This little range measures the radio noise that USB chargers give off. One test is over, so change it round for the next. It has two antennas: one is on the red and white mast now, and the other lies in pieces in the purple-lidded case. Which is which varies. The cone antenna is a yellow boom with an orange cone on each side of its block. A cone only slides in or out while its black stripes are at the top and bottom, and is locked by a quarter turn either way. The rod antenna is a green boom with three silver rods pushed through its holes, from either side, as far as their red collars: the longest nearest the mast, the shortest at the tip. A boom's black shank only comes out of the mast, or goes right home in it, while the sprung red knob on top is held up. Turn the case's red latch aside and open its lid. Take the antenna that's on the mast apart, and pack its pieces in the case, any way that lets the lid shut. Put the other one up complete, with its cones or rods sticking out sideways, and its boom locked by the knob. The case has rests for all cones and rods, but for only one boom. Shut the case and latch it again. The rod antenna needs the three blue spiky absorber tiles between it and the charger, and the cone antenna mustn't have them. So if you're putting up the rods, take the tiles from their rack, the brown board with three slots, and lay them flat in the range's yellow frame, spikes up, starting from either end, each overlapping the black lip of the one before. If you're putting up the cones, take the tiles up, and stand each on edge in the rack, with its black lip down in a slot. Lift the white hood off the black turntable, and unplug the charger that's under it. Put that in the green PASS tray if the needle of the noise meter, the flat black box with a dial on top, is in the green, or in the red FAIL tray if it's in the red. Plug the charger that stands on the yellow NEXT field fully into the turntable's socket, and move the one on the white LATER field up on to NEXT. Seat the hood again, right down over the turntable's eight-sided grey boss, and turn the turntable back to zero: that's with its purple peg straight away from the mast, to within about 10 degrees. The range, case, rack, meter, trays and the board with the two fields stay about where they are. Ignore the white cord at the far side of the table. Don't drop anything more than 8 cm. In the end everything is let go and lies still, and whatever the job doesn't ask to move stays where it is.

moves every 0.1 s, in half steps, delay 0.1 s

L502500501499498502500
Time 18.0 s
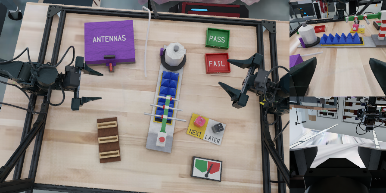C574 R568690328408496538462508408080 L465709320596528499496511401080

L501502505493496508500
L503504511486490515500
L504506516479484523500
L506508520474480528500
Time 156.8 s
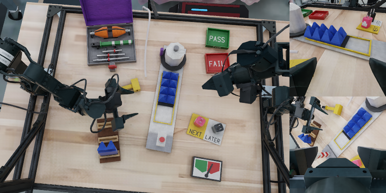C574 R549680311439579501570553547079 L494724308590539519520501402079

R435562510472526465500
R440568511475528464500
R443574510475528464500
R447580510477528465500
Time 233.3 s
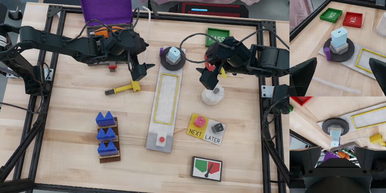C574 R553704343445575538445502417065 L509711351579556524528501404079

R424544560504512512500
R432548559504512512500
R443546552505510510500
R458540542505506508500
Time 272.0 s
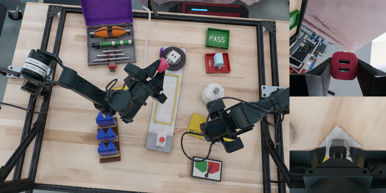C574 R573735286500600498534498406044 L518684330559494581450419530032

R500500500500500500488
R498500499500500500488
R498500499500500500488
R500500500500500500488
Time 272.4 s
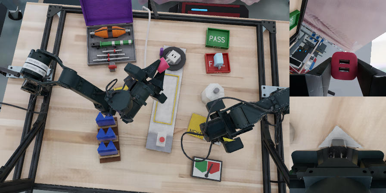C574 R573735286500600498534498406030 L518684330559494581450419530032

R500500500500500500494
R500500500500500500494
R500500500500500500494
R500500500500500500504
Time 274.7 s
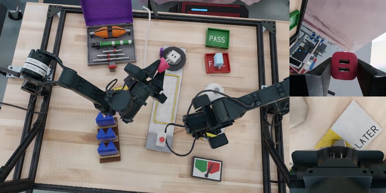C574 R559733289501600498534498406030 L518684330559494581450419530032

R490502501
R490502501
R489502503
R489502503
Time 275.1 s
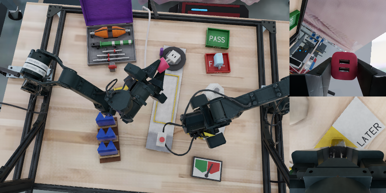C574 R558734290501600498534498406030 L518684330559494581450419530032

R490502501
R490504501
R490502501
R495502501
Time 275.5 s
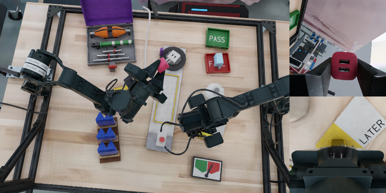C574 R556734290501600498534498406030 L518684330559494581450419530032

hold
hold
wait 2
R500498500501500503519
R500500500501500503519
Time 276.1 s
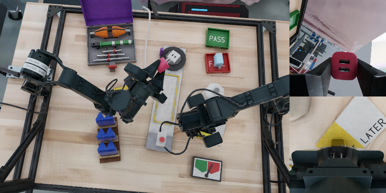C574 R555734290501600498534498406032 L518684330559494581450419530032

R500472500500500500513
R500446500
R500444500
R503460499
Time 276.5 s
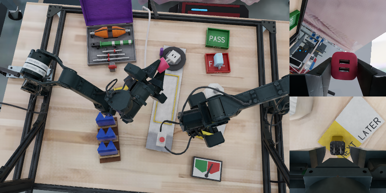C574 R555729290501600498534498406047 L518684330559494581450419530032

R503466499500500500494
R502466501500500500494
R500478500
R500492500
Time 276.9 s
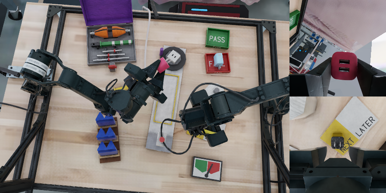C574 R555721290500600498534498406043 L518684330559494581450419530032

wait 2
L502500501
L508500502504500505490
L515502502507502511490
L525500501510502518490
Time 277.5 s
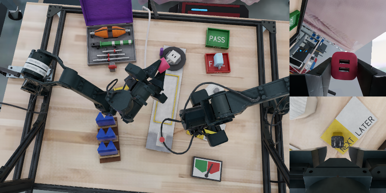C574 R555721290500600498534498406042 L519684330559494580452417529032

L531502502513502522490
L536504506517504526490
L543508507520506533490
L549510508519506537490
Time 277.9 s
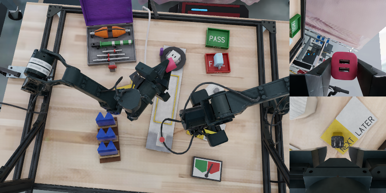C574 R555721290500600498534498406042 L524685330561496579465409523032

L551514512522506541490
L552516515523508544490
L552520518525510548490
L551522519524510549490
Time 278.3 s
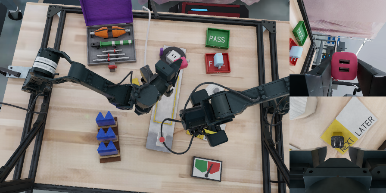C574 R555721290500600498534498406042 L535689333566504575497400507032

L549528523524512554490
L547532523523514556490
L542536528521514557490
L535538531520514556490
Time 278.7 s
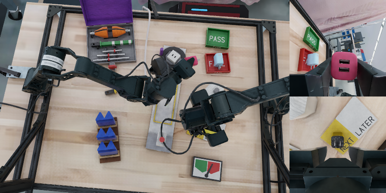C574 R555721290500600498534498406042 L544696338569518570534406490032

L528538531517516557490
L522542534516518559490
L514542532514520558490
L506542532511520556490
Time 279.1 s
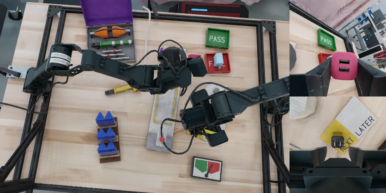C574 R555721290500600498534498406042 L549704345566538565566429474032

L498540531507520554490
L491538530506520552490
L484536530504520551490
L477532526501520549490
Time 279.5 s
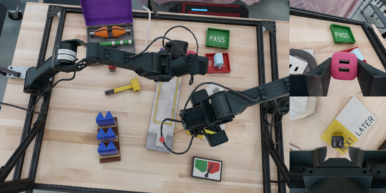C574 R555721290500600498534498406042 L547712351557558558582459461032

L474528524498518546490
L471524520497518540490
L470522519494516536490
L469518516494516534490
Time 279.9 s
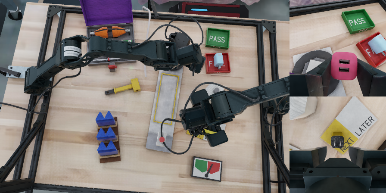C574 R555721290500600498534498406042 L542717355545573552585482451032

L469514512494514529490
L472510509494512525490
L476508509495510520490
L480506506495508516490
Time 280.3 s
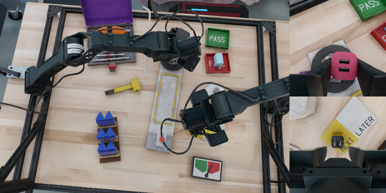C574 R555721290500600498534498406042 L536720358533583544582497443032

L485502505496506511490
L493502500498504508490
hold
hold
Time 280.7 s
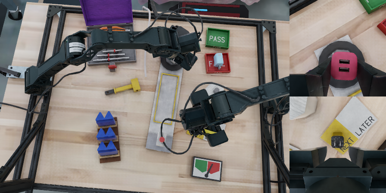C574 R555721290500600498534498406042 L533721359527587540580503440032

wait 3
L500502500
L498508499
L498508499
L500504500
